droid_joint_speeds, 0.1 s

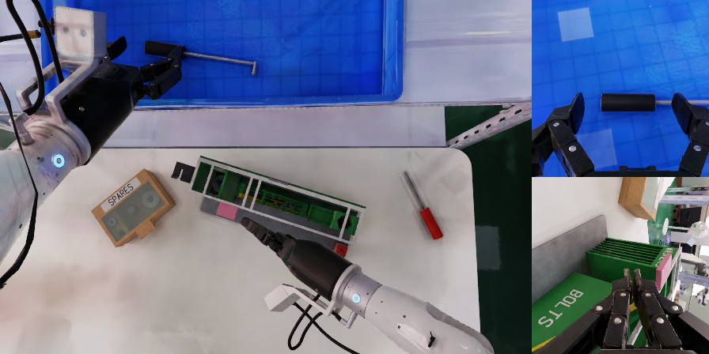R joints 53 -72 -55 58 -73 -29 -84, 448 123 134, 37 78 -50, 21 46 86, 0. L joints -94 54 56 -74 133 60 -116, 716 245 365, 77 -10 -63, -14 -99 -2, 82. Camera 470 4 870, 10 11 -99, 5 -99 -11

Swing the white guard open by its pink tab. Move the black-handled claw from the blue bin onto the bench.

[0.02, 0.02, -0.02, 0.02, -0.02, 0.00, 0.05, 1.00, -0.01, 0.01, 0.00, 0.04, -0.03, -0.01, 0.04, 0.13]
